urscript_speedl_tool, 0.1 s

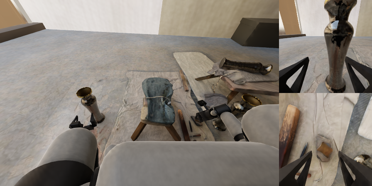R 477 669 395, -6 94 34, 96 -4 27, 66. L -354 562 338, -22 -18 96, 97 0 23, 90. Base. Camera 731, 1 71 70, 100 -1 0

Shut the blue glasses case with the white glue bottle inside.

speedl(in_tool([-0.081, 0.011, -0.072, 0.18, -0.27, -0.40]), a=5) # right
rq_move(68) # right
speedl(in_tool([0.000, 0.000, 0.000, 0.00, 0.00, 0.00]), a=5) # left
rq_move(1) # left
set_base([0.000, 0.000, 0.00])
